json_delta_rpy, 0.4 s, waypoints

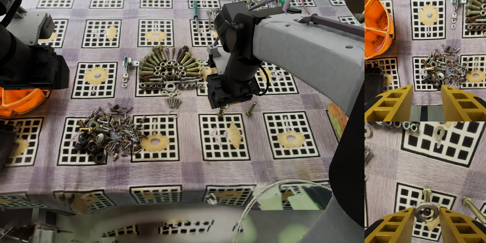R 369 -143 67, 12 3 -99, 24 -97 0, 29. L 337 215 193, 32 0 -95, 0 -100 0, 34. Camera 59 -16 546, 47 -4 -88, -3 -100 3

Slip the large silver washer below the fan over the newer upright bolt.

{"right": {"position": {"x": -2.3, "y": 0.5, "z": -12.8}, "rotation": {"roll": -0.4, "pitch": 2.2, "yaw": 0.0}, "grip": 0.26}, "left": {"position": {"x": -0.3, "y": 0.0, "z": -0.2}, "rotation": {"roll": -0.5, "pitch": -0.2, "yaw": 0.2}, "grip": 0.37}}
